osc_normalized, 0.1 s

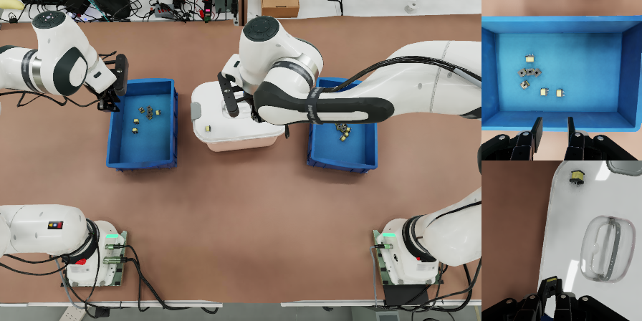R 352 -20 256, 2 -1 -100, 96 28 2, 15. L 418 439 212, -1 0 -100, -100 -6 1, 34. Camera -87 23 1040, 35 0 -94, 0 -100 -1

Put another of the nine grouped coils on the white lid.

[-0.028, 0.139, -0.042, 0.002, -0.005, -0.051, 1.00, 0.000, 0.000, 0.000, 0.000, 0.000, 0.000, 0.25]
